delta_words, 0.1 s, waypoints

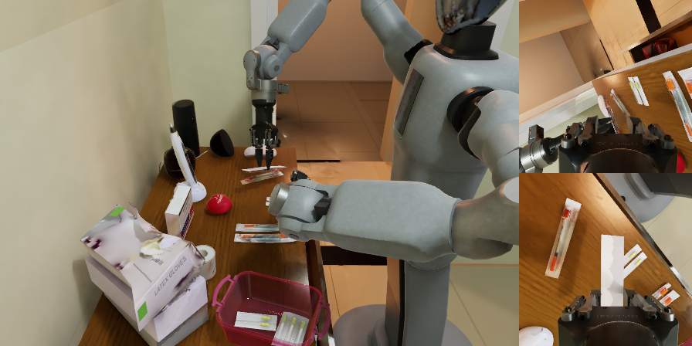R 14 568 996, 1 93 -37, 68 -28 -67, 32. L 76 519 812, 1 41 91, -42 83 -37, 44. Camera 665, 0 51 86, 100 0 0

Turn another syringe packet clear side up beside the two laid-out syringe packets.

R right 9 up 24 near 15 tipnear 16 cw 5 tipright 2 close 32 L left 16 up 14 away 12 tipaway 6 tipright 1 open 1
